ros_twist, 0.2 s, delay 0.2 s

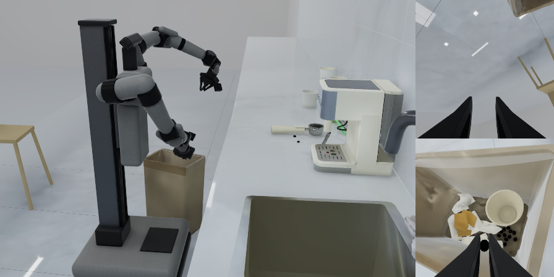R 145 362 -290, -13 69 -71, 94 -15 -31, 9. L 225 588 33, -48 26 -84, -69 -71 17, 23. Camera 484 -1691 573, -9 93 -34, 99 10 0

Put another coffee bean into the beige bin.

right_twist: {linear: {x: -0.010, y: 0.002, z: 0.003}, angular: {x: 0.00, y: -0.01, z: 0.00}}
right_gripper: {position: 0.003}
left_twist: {linear: {x: 0.000, y: 0.000, z: 0.000}, angular: {x: 0.00, y: 0.00, z: 0.00}}
left_gripper: {position: 0.025}
